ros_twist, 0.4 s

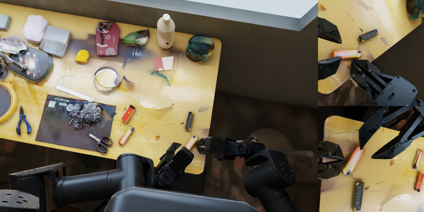R 222 -127 16, -2 51 -86, 100 3 0, 0. L 197 -63 44, 51 -32 -80, -53 -85 0, 32. Camera 179 31 928, 19 3 -98, 17 -98 0

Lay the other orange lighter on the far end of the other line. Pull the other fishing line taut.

right_twist: {linear: {x: -0.001, y: -0.010, z: 0.002}, angular: {x: 0.00, y: -0.01, z: 0.00}}
right_gripper: {position: 0.015}
left_twist: {linear: {x: 0.105, y: 0.174, z: 0.141}, angular: {x: 0.00, y: 0.00, z: 0.15}}
left_gripper: {position: 0.033}
